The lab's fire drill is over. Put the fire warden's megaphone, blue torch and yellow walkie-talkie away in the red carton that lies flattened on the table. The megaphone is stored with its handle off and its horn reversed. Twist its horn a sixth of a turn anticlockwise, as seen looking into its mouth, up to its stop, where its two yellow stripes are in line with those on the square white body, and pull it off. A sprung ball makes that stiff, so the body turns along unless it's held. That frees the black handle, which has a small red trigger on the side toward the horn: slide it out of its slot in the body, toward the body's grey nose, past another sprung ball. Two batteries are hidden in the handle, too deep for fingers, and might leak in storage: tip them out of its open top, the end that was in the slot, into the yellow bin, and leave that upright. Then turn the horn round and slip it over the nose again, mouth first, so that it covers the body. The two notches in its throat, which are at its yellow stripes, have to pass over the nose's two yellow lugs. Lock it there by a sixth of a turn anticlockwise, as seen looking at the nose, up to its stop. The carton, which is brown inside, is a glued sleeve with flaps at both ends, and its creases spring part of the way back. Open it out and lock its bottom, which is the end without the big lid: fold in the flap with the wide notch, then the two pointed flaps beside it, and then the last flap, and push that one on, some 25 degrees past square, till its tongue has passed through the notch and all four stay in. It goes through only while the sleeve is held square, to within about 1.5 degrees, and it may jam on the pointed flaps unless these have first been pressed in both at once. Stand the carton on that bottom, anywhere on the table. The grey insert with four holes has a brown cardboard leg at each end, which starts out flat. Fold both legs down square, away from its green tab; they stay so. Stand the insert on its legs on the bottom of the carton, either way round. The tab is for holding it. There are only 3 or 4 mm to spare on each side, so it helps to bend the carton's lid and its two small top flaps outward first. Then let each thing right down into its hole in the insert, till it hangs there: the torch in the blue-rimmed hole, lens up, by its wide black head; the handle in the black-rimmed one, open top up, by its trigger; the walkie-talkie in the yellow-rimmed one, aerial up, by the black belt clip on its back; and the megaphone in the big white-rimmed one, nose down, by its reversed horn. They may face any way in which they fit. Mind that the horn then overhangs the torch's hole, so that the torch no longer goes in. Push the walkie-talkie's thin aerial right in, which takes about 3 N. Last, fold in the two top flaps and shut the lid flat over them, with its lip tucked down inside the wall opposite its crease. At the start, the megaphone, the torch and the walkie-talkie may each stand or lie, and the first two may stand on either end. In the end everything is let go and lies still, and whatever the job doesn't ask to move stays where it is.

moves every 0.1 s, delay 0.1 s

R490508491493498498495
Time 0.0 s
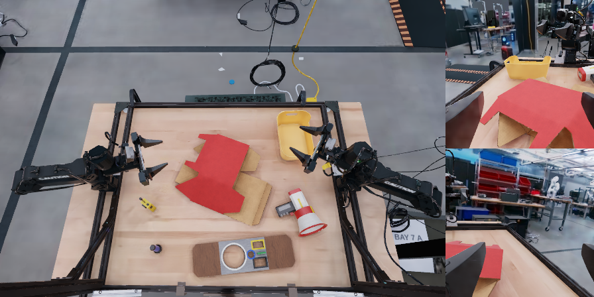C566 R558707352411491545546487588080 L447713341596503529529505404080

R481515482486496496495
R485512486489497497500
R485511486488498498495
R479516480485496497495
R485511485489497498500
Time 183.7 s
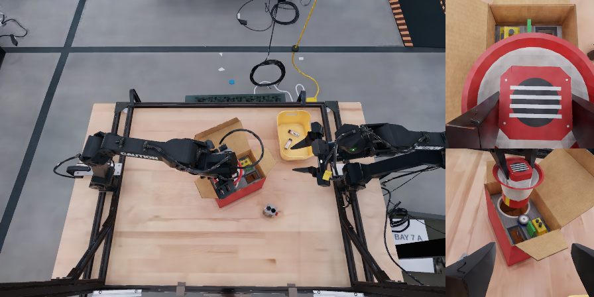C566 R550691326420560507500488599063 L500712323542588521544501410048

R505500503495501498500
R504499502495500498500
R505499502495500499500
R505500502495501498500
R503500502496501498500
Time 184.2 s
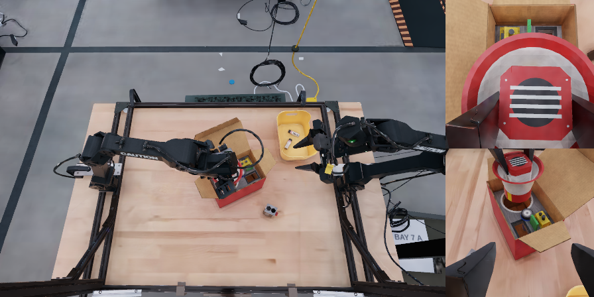C566 R552691327422563502501497600063 L500712323542588521544501410048

hold
hold
hold
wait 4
R497512491498503496500 L501509499
R494524482497507492500 L500519498500499500490
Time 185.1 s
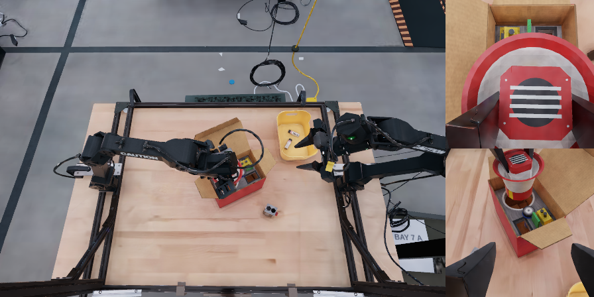C566 R552691327423564501501500600063 L500712323542588521544501410048

R494527480497509491500 L500521497
R494526481498509492500 L500522498
R493528479497508491500 L501524500
R494526479497507491500 L500525501
R493526480497508491500 L500521501
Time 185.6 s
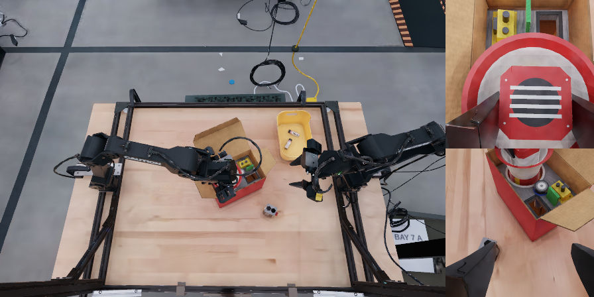C566 R549705317435575508515503599063 L500723322542588522544501410048

R493527479498508491500 L500519500499500499490
R494526479498508491500 L500516500
R494526479497509491495 L499513501
R493525478497508491495 L499509501499500500490
R494523480497507492500 L499509501
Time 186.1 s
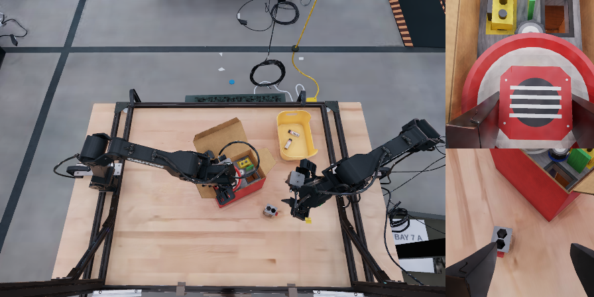C566 R546718307449585513530503595060 L499731323543588521544499410048

R496514488498504495500 L500506500499500500490
R497512491499504496500 L500503500
R496512490499504496500
R497512489499504496500
R497509491499503497500
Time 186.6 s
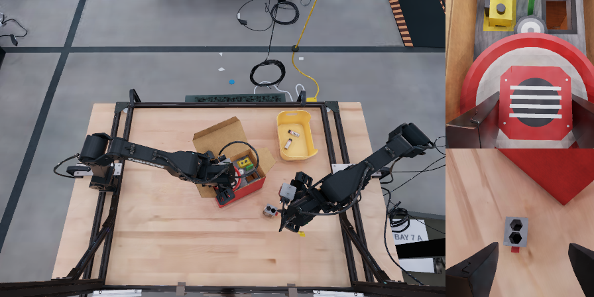C566 R545726300459590516538502592058 L499732323544588520544498410048

R498507493499502497500
R498506495499502498500
R498505496
R499504496499501498500
R499504496
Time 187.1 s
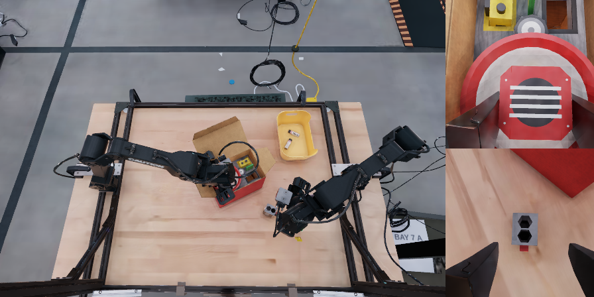C566 R544729298462591516541501591058 L499732323543588520544498410048

R500504496499501498500
R500504497
R499502498
hold
hold
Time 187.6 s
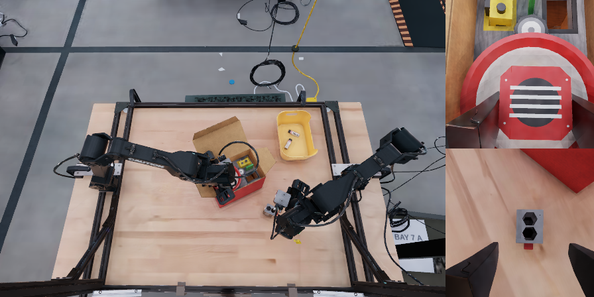C566 R544731296465592516542501591058 L499732323543588520544499410048

hold
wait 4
R494514501 L500500500500500500515
R488528504500501500500 L500500500500500500515
R490527504 L500500500500500500513
R492520503 L499485500
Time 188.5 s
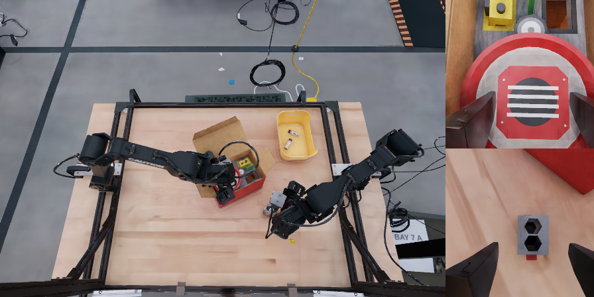C566 R541737297465592516543501590058 L499732323543588520544498410061

R493518503 L498470500
R493517503 L498466500
R497510502500500500460 L492472500500502497494
R500503501500500500460 L486474500501505495494
R501501501500500500460 L477476501502508494482
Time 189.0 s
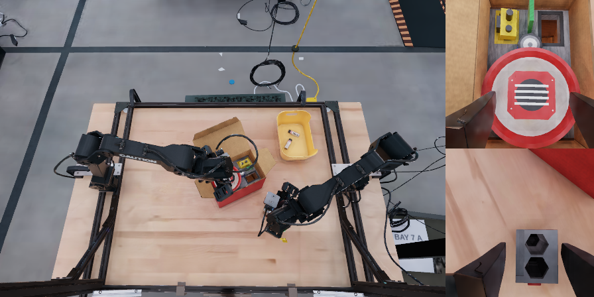C566 R538744298465592516544501590038 L497720323546587519543497410058

R500500500500500500471 L472477501503509493485
R501500500500500500471 L472481500503509493491
R500500500500500500471 L472481500503509492485
L471479500503510492486
L472479500502510492491
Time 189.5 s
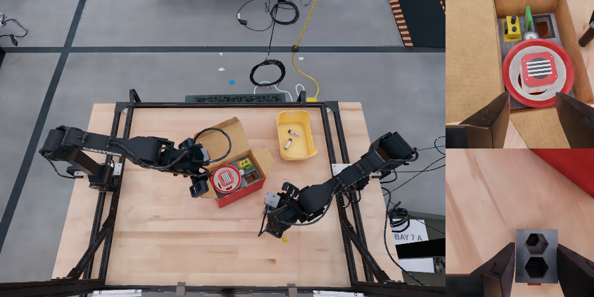C566 R538744298465592516544501590031 L484709324559580515528497404033

L472480500502510493485
L472480500503509493485
L473481499503509493491
L483488500502506495500
L486491499501505496486
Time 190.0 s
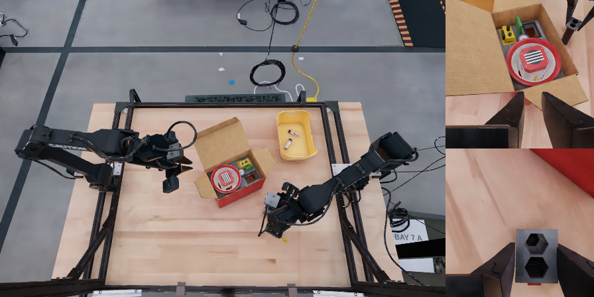C566 R538744298465592516544501590031 L471699324570571507512498401014

L486491500501504497486
L487490500501504497495
L489492500501504497500
L491494500501503497500
L493495499501502498500
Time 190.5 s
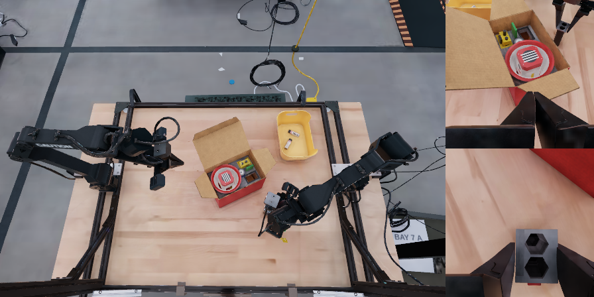C566 R538744298465592516544501590031 L465695324574567503506499400000

L495496500500502499500
L495496500
L495496500500501499500
L496496499501501498500
L496497500501502498500
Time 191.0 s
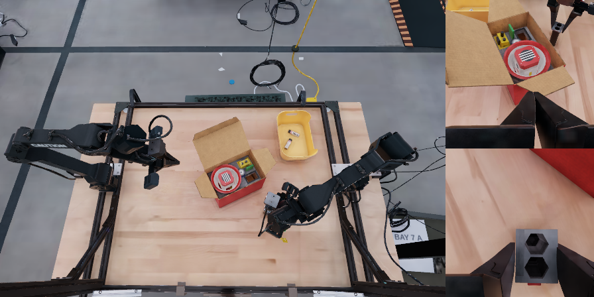C566 R538744298465592516544501590031 L463693323575566501503499400000

L497498500
L498499500
hold
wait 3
R499479502500498500490
R499458505501496500490
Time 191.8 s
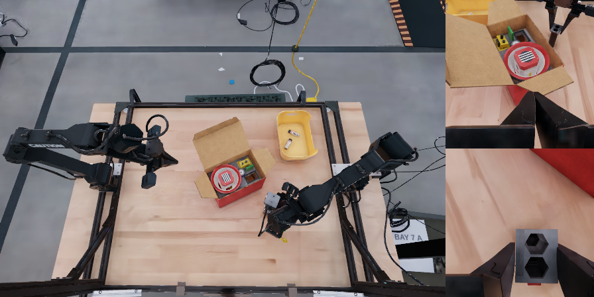C566 R538743298464592515543502590031 L462692324576565501501499400000

R496447510501492500490
R494447514501488500490
R491447517500485501490
R492448518501483500490
R491456520501482500490
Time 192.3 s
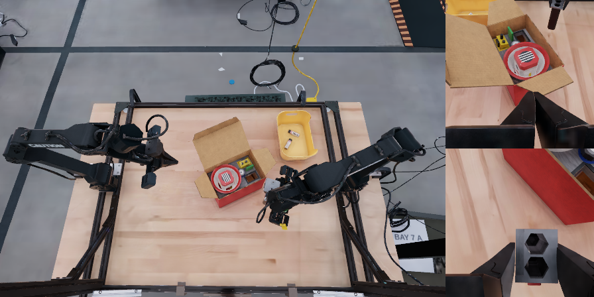C566 R535719304463592509526501597031 L462692324576565501501499400000

R490463520501481500490
R489472521501481500490
R488476520501481500490
R489484519501482500490
R489489519501482500490
